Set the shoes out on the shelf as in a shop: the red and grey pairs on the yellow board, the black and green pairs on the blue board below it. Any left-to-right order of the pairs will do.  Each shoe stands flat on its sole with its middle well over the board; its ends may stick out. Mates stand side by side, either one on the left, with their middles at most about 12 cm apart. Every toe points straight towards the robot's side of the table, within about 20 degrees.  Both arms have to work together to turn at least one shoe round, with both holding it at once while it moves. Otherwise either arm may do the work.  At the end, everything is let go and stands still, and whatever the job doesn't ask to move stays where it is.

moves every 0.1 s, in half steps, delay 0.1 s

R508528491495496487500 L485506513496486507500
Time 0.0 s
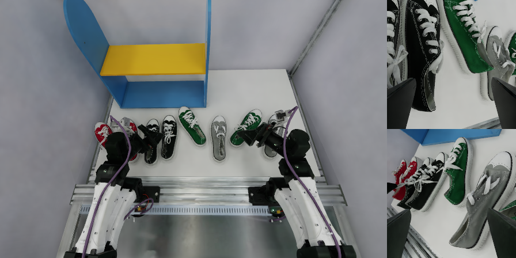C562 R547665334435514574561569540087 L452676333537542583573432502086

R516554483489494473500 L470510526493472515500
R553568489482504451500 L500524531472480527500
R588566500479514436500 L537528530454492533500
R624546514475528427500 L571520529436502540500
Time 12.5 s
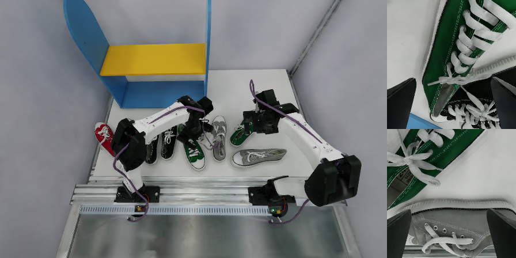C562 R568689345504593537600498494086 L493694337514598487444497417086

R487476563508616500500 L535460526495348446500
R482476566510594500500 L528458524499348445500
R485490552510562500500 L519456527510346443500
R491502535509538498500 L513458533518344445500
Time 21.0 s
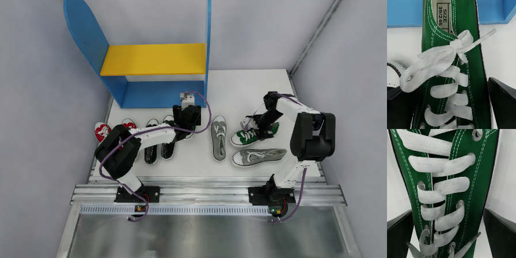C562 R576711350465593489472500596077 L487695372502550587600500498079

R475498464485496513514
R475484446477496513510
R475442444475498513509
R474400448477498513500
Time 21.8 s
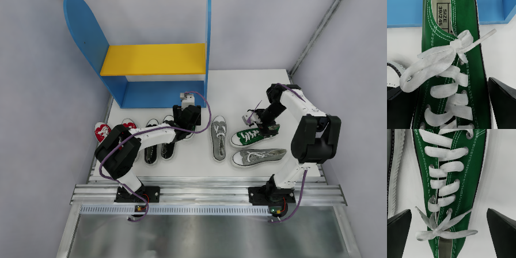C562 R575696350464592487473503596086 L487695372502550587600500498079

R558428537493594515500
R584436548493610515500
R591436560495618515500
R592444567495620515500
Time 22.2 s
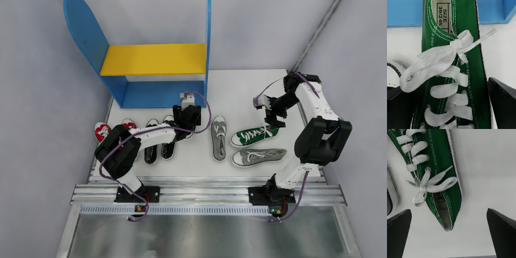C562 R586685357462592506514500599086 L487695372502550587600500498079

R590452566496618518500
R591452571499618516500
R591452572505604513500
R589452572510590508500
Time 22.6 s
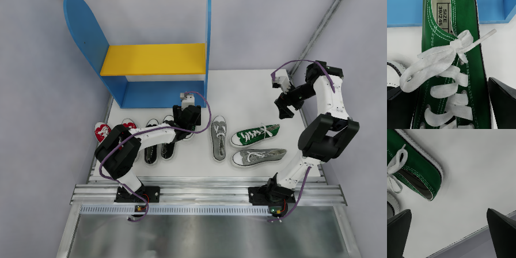C562 R602678367468591525565502576086 L487695372502550587600500498079

R566464557511562506500
R546474544509538504500
R522484529507520504500
R512490521505510503500
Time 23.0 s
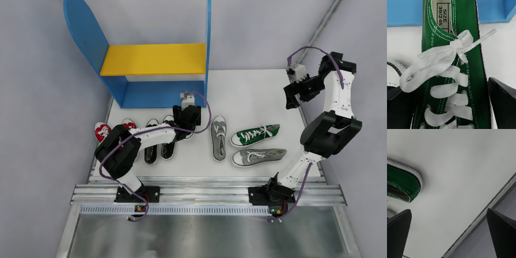C562 R612673374477590536585500553086 L487695372502550587600500498079

R507494514505506503500
R507494514505504503500
R507494514505504503500
R507494514505504503500
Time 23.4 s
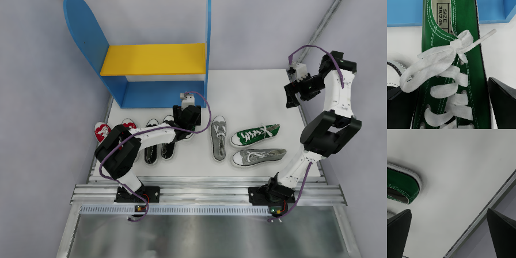C562 R612673375477590537586501551086 L487695372502550587600500498079

R506494511505504503500
R504494509505502503500
R500496508
R496496507
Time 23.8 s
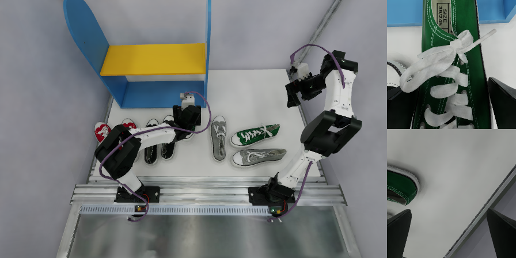C562 R614672375478590538587501549086 L487695372502550587600500498079

R495498505
R495498503
hold
hold
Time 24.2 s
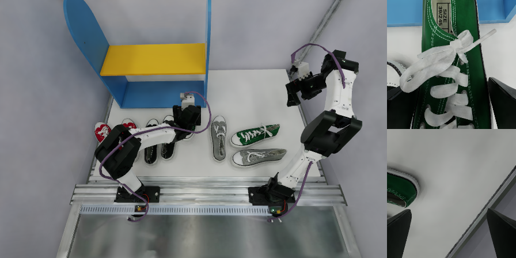C562 R613672376477589539587501550086 L487695372502550587600500498079

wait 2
L507492514504502499490
L515484526509504498490
L520482559517506495490
L525480595526504491490
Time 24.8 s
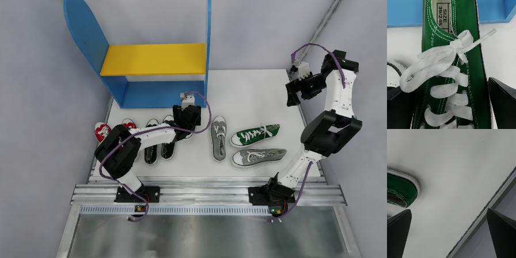C562 R613672376477589540587501550086 L487695373502550587600501497079

L519508614524504495490
L515528620519504498490
L517522620515504499490
L519510621511506498490
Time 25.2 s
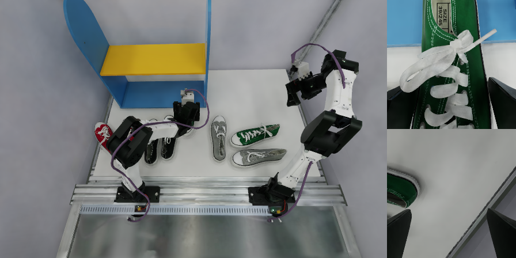C562 R613672376477589540587501550086 L485703385500547588600504498079

L526486628509506494490
L523482632508506493490
L515492624503504497490
L513500611497502497490
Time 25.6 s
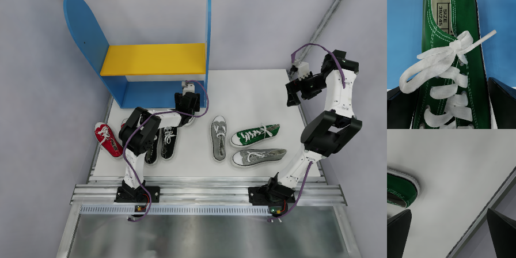C562 R613672376477589540587501550086 L486704403500545589600502498079

L512522578486502499490
L508542551473502500490
L506544530471502500490
L507544524472502498490
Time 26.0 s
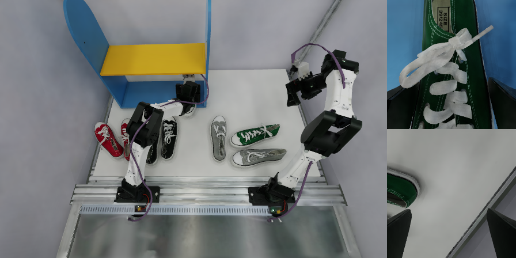C562 R613672376477589540587501550086 L487705415501548588600502498079

L506538520480500496490
L505536513484500497490
L503534505488500498490
L503534503490500500490
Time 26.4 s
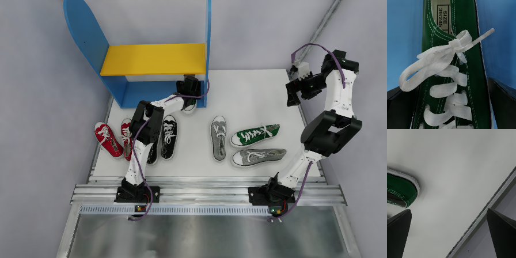C562 R613672376477589540587501550086 L488705419501553585600501499079

L502532502492500498490
L501530504492500498490
R502500500 L503510515503500497514
R503500503500502498500 L505490526515500497508
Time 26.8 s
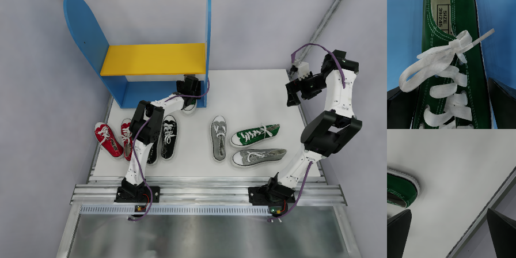C562 R613672376477589540587501550086 L488705419501553585600501499079

R501498513505514497500 L504472521523500497508
R500500520507524495500 L503460513527500498500
R459506501507538495500 L497474495520500502500
R415512476505546497500 L493474486514498503500
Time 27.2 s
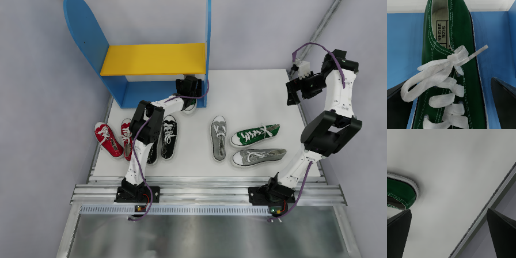C562 R614673378479589541590501544086 L488703421502546589600499499085

R360506448503550497500 L496456481516496499500
R339490441507552495500 L501444476518494494500
R338490443511556494500 L502452435515494495500
R343506440509558496500 L503464400509494496500
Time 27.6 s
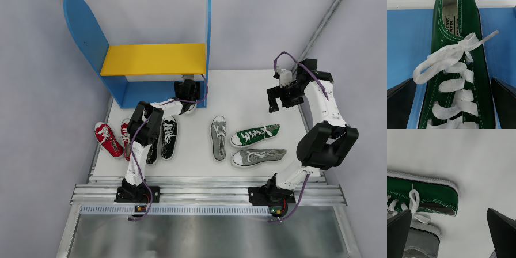C562 R591677368486591539595502530086 L486702418500542591600499500086

R347520441507560497500 L504480366504496499500
R349524441507562497500 L506486354500496498500
R349524441507560497500 L499490349498494500500
R351522442509560498500 L496492348496494501500
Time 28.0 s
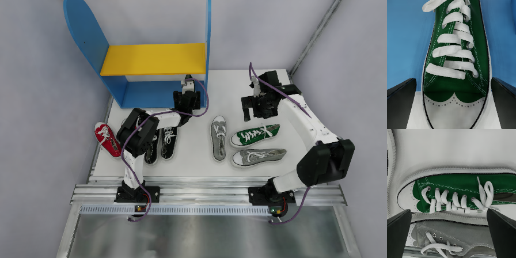C562 R562680356494592538599501514086 L486700398499542591600502500086

R352520446509550498500 L493502351485502503500
R354524446507542497500 L491518351472510508500
R380532466505528497500 L455530357447512511500
R402528489510516500500 L418542356425512517500
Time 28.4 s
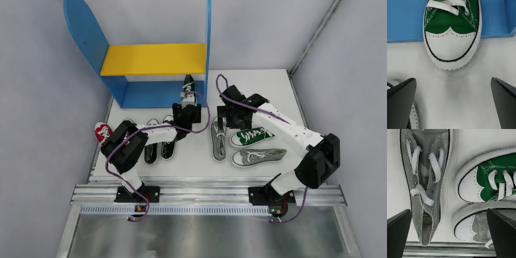C562 R535684345498592539600501502086 L486697376503545589600502496086

R456528503511514498500 L387528359409508513500
R492530510511512496500 L367516357401506512500
R507526514509512494500 L363502354396502509500
R516528510506510491500 L375482355397502505500
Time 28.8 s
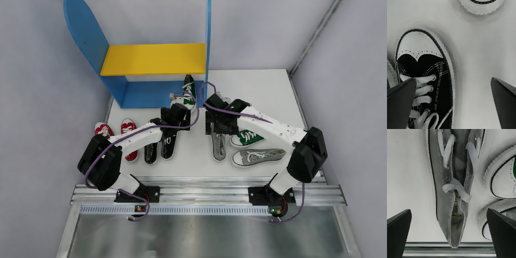C562 R525688342499592539600502499086 L471695362502571571600504493086

R517524508506508491500 L386474351395502502500
R515518507506506491500 L388472345391502501500
R515516507506504493500 L392478365398498499500
R515514507506504493500 L400478385407494497500
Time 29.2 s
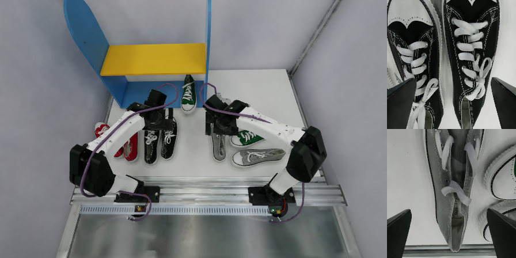C562 R525689342500592538600501497086 L452688349500592540600501499086

R515514507506504493500 L426500425427494495500
R515514507506504493500 L450516455446494495500
R513512507506504493500 L479528463460498494500
R509506506505504495500 L498532463470502496500
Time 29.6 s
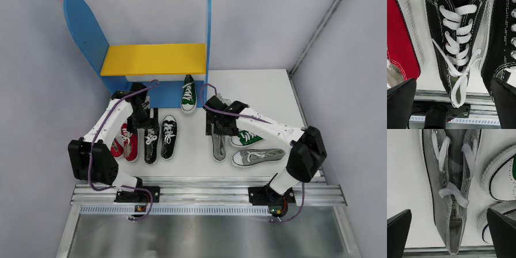C562 R526690342502592539600500497086 L438687343498599514600501508086

R505502505 L506524464477504495500
L506522462477504495500
L506520462477504495500
L506518464478504495500
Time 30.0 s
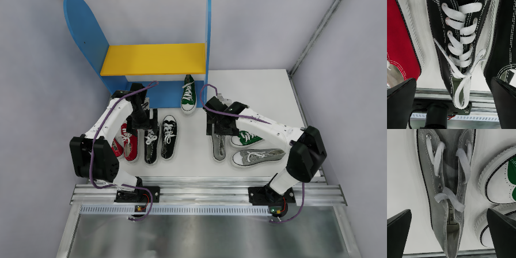C562 R527691343504591541600498495086 L438689343499599511600501508086

L507518465478502497500
L506518464478502497500
L505518466478502497500
L505518466478502497500
L505516468480502498500
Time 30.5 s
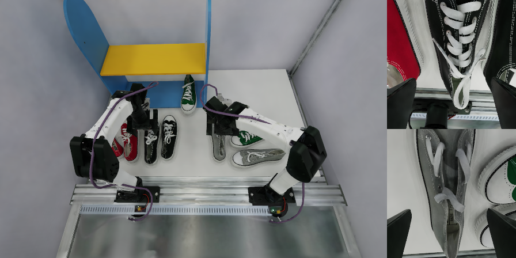C562 R527691344504591541600498495086 L438689342499600510600500507086

L503510474484502499500
L502502482492502498500
L502498492
hold
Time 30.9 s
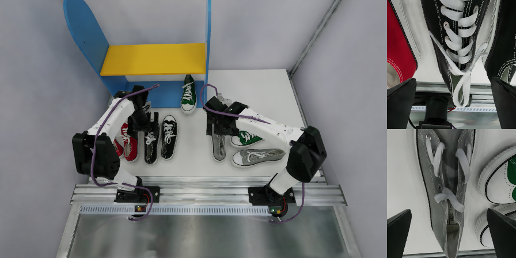C562 R527691344504591541600498495086 L438691339500600502600500507086

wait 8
R483504513507498508500 L503510525513500499500
R469510528513498515500 L506524548523500499500
R470548526514498513500 L506562540521500498500
R473578523510498512500 L504594531516502499500
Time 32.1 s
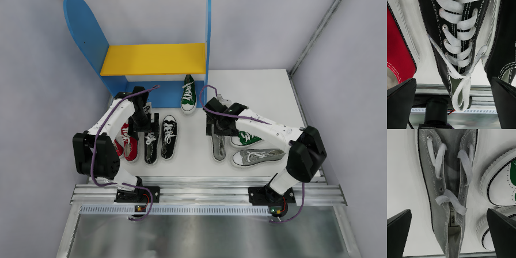C562 R526693344503590543600499495086 L439694340501600504600499506086

R486598507503498505500 L501606504504502501500
R496600499498498500500 L500600492498502502500
R494574499500498500500 L498576498
R491548504502500502500 L500558500498502502500
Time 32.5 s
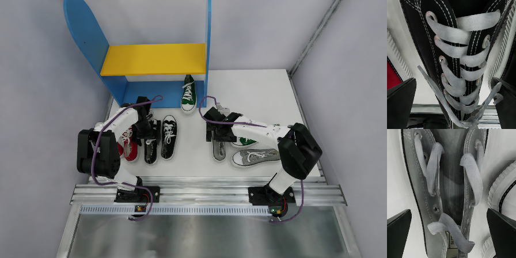C562 R528708342505591541600497495086 L438708337501600503600499506086

R488524510 L500536508
R490514510503500505500 L500524510
R492508509 L501518506
R494504509 L500514502
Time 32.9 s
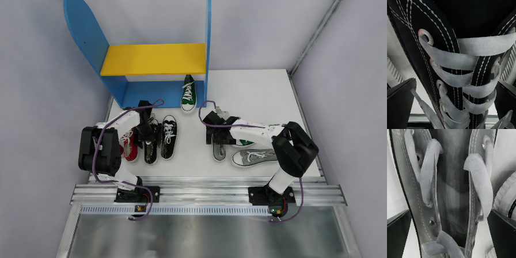C562 R528712342504591540600497495086 L438712336501600502600499505086

R494504507 L499512504
R494504507 L499510504
R497504505 L499510504
R497502503 L500510502
